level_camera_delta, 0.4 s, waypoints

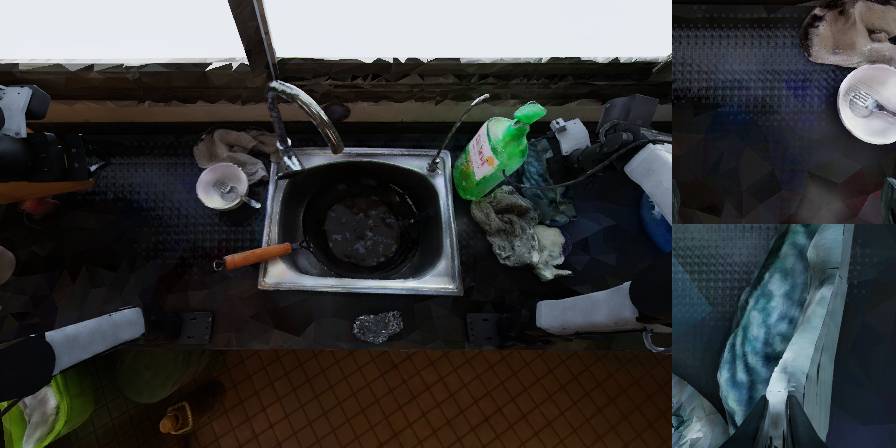R 526 627 336, 18 92 34, 93 -27 24, 9. L -445 423 246, 0 89 46, 100 -1 2, 98. Camera 725, -1 95 30, 100 1 0

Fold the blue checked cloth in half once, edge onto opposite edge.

R494502506508505483496 L500500500
